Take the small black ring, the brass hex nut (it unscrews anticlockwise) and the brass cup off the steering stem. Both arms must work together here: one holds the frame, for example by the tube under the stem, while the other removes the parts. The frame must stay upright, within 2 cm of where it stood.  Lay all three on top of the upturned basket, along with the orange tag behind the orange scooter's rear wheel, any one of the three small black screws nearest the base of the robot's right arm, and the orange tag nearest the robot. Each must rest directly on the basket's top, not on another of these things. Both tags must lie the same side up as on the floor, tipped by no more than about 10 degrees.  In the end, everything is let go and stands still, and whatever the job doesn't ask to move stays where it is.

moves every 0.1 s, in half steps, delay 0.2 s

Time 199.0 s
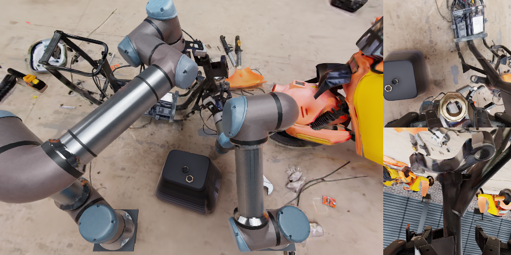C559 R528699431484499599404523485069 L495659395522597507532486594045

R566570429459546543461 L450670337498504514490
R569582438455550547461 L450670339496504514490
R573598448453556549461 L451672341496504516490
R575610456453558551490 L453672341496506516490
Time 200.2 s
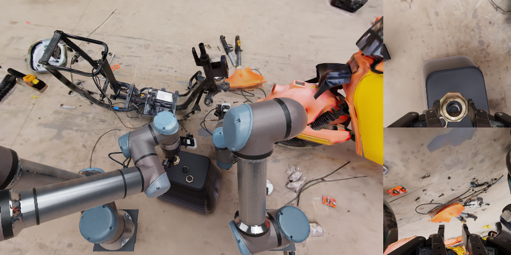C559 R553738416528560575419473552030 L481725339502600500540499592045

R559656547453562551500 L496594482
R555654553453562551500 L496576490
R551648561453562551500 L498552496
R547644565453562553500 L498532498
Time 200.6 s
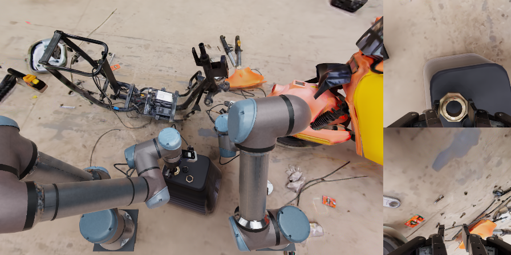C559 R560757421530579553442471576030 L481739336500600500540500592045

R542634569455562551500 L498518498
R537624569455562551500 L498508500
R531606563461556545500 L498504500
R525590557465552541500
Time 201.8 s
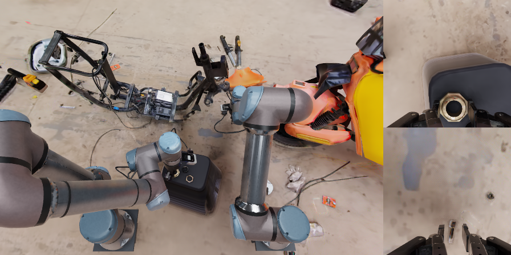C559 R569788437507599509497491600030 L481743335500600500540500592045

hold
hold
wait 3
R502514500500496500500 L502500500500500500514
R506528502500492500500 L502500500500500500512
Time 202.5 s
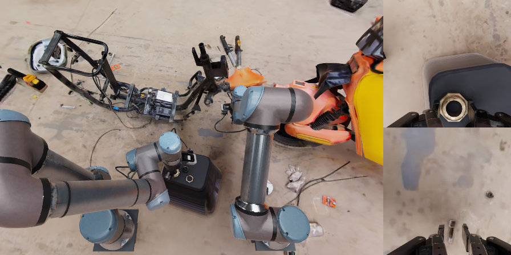C559 R569788437506599509498491600030 L481743335500600500540500592045

R510546504500492500500 L502498500500500500512
R514556506500492500500 L502498500500500500512
R514556506 L500478500500500500510
R514552506 L500456500
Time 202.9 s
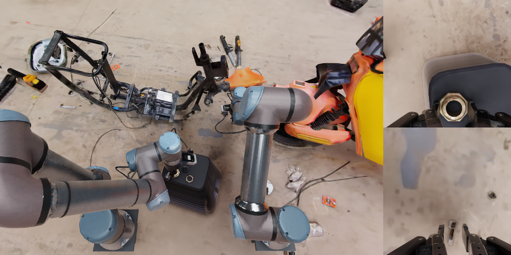C559 R570791437506599509496492600030 L481743335500600500540500591052

R510540504 L494420500
R508530504 L488392500
R504520502 L462358497
R502512502 L436332497
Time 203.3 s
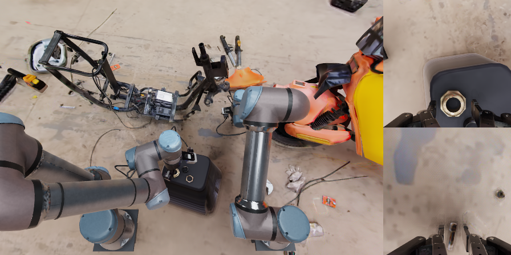C559 R572797438506599509494492599030 L481736335500600500540500591057

R500506502500500500469 L406320496
R500504500500500500469 L384314495
R500502500500500500469 L364318495
L350324493
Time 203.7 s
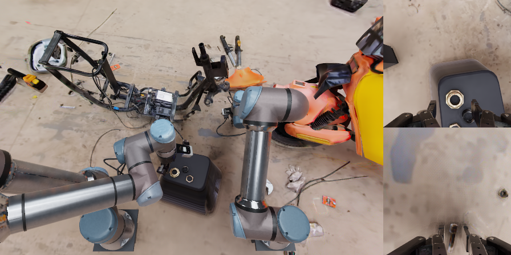C559 R572799438506599509494492599030 L475719335500600500540500591057

R496484498500500500477 L340330492
R492466494500500500486 L334334490
R488446490500500500486 L330338490
R484430486500500498486 L328340490
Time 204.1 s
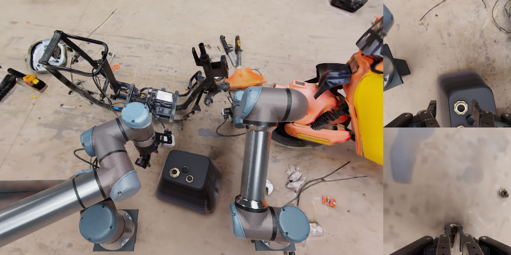C559 R572799438506599509494492599014 L456695335500600500540500591057

R486442488 L326342490
R490458492 L326342488
R494474494 L332346488
R496484496 L336350488
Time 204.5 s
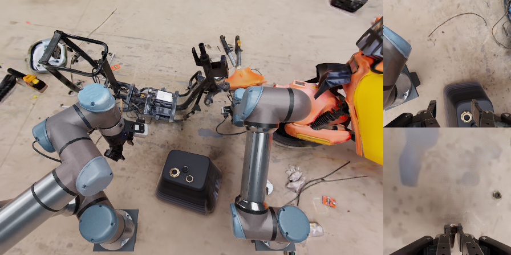C559 R570792437506599509494492599014 L435676334500600500540500591057

R498490498 L356368489
R498492498 L374384491
R498494498 L402408494
L424430494
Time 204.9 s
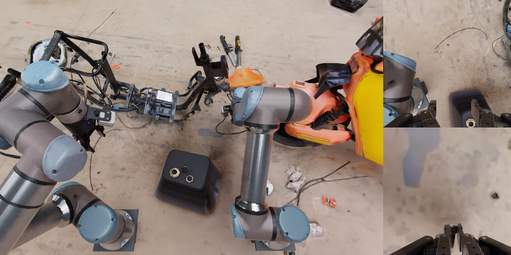C559 R570790437507599509494492599014 L418660333500600500540500591057

L450454497
L470472497
L484486500
L492494500
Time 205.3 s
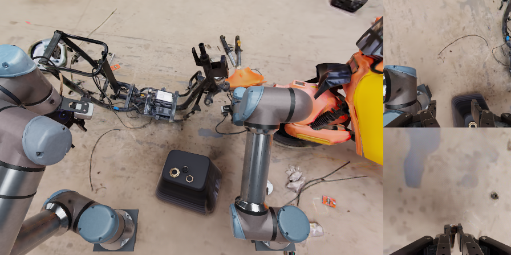C559 R570789436507599509494492599014 L408650333500600500540500591057

L496498500
hold
hold
hold
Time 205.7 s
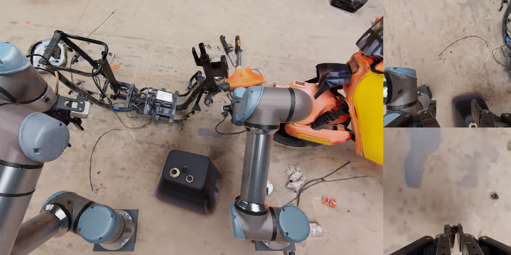C559 R570789436507599509494492599014 L407649333500600500540500591057

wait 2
R486490484500494502490
R473480467500488502490
R445452433500482502490
R422424408500478500490
R407400384500478500490
R397380370500478500490
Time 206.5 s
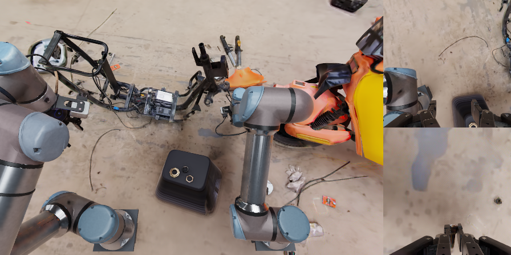C559 R566786431506599509489492599013 L407649333500600500540500591057

R397368360500482500490
R397358354500484500490
R401354350500488500490
R403352348500490500490
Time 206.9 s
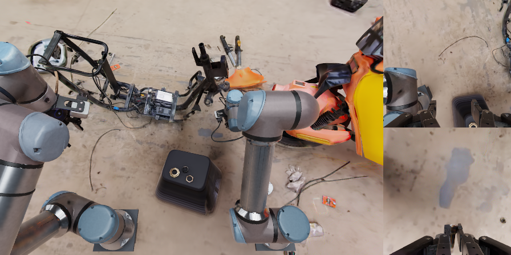C559 R554772416505599509481492598013 L407649333500600500540500591057

R407352344500490500490
R409354342500492500490
R412358338500492500490
R412362334500492500490
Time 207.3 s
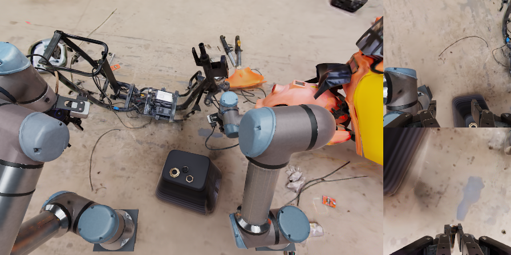C559 R543756400505599510477492597013 L407649333500600500540500591057

R410370328500492500490
R408376324500492500490
R406392318500490500490
R404406312500490500490
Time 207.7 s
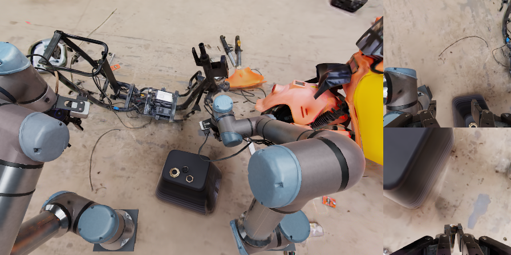C559 R531737379504599510473492596013 L407649333500600500540500591057

R406434314500490500490
R408458318500490500490
R418494336500490498490
R425522352500490498490
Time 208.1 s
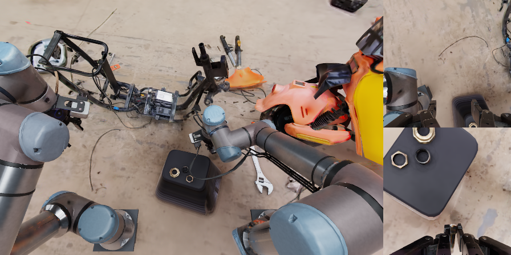C559 R520728359504599510470491595013 L407649333500600500540500591057

R439550381500492498490
R452570407500494500490
R467576437
R481578460
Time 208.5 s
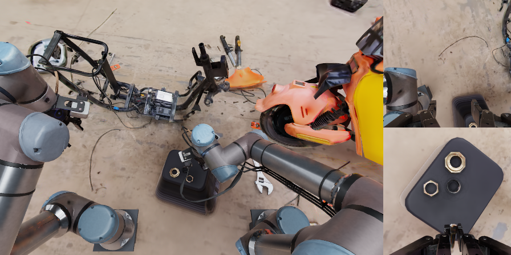C559 R510730340504599510466492594013 L407649333500600500540500591057

R491570476
R496562486
R498546492
R500530496
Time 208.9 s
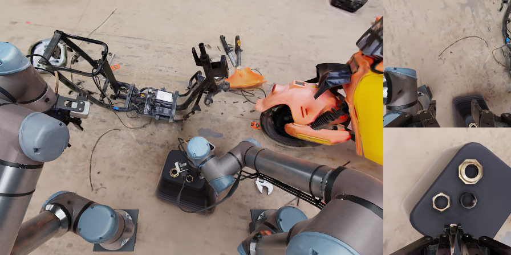C559 R507739336503599510465491593013 L407649333500600500540500591057

R500518496
R500510498
R500504498
hold
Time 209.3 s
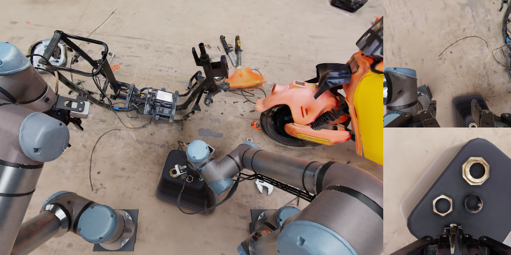C559 R507742335503599510465491593013 L407649333500600500540500591057

hold
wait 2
R500500498500498500514
R500500498500498500512
R500498500500498500512
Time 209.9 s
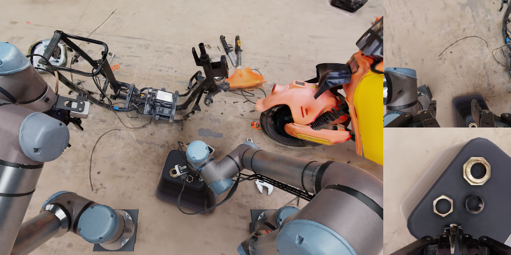C559 R507742335503599510465492593013 L407649333500600500540500591057

R500498500500500500512
R500476500500500500511
R500454500
R504426506502502498500
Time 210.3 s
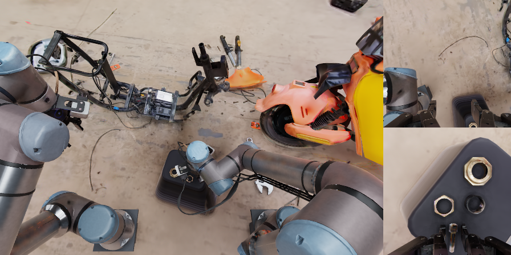C559 R507742335504599510464492593025 L407649333500600500540500591057

R508406512
R525402531502504494500
R543404547504506490500
R570420576504508482500
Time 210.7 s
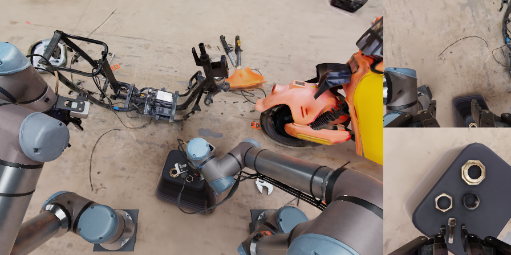C559 R508734335504599510464492593025 L407649333500600500540500591057

R594436598507508476500
R619468623509506470500
R639492641511506464500
R651524651511504460540
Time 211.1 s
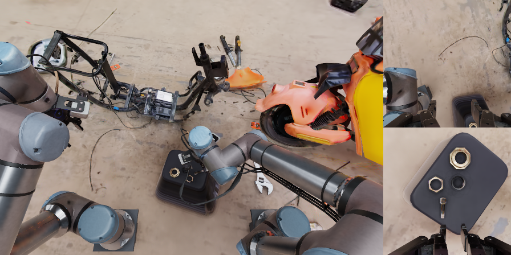C559 R517725344512599512466493594025 L407649333500600500540500591057

R657548657511502458540
R657570657511500456540
R657584655511498456540
R653598651511496458535
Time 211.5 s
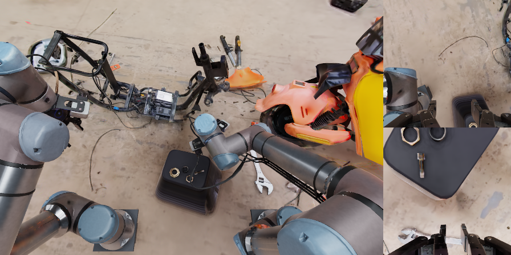C559 R532727360526595516466494594029 L407649333500600500540500591057

R651608647511494458521
R649620643511494460506
R647626639511494460500
R643632637511492462500
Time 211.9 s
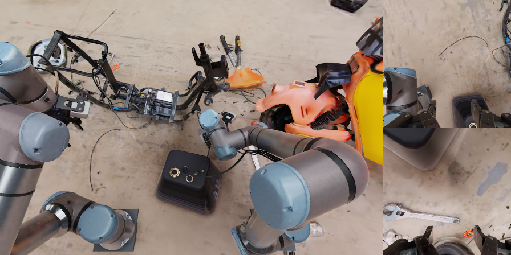C559 R552740381544587522463495593066 L407649333500600500540500591057

R639636637513492462500
R637642635513492464500
R635646633513492464500
R631650631513496466500
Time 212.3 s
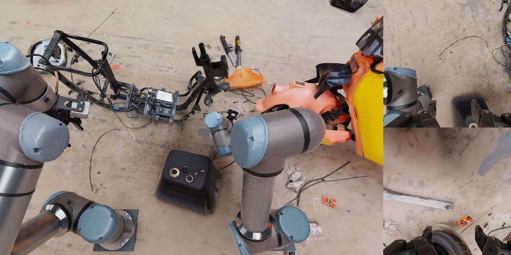C559 R567754396555579527460497592069 L407649333500600500540500591057

R629652629511498466500
R625652629511508468500
R623652629509516468500
R608632614507534472500
